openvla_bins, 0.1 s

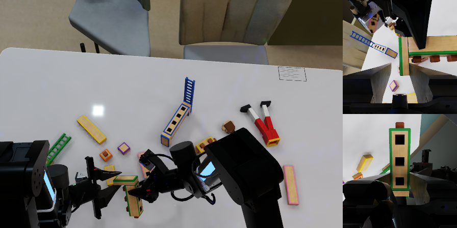R -104 214 913, -91 28 32, -26 23 -94, 31. L -148 182 912, 75 -20 63, 9 97 21, 31. Camera 1023, 1 -50 -86

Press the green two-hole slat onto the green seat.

128 129 128 128 128 128 0 128 128 128 128 128 128 94
